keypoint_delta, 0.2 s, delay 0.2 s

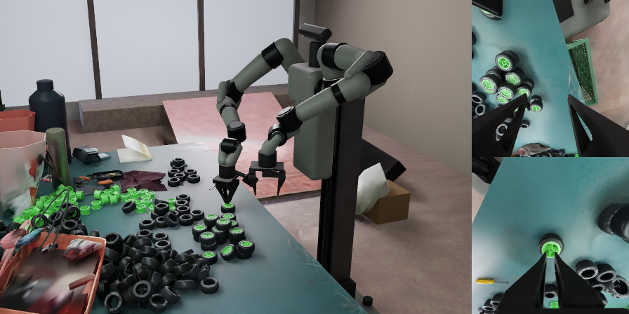R -29 781 1705, 0 100 0, -43 0 -91, 13. L 96 677 1536, 0 100 1, 100 0 -8, 66. Camera 827, 0 34 94, 100 0 0

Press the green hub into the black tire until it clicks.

R502511500501500502498500494 L500500500504500500496500501
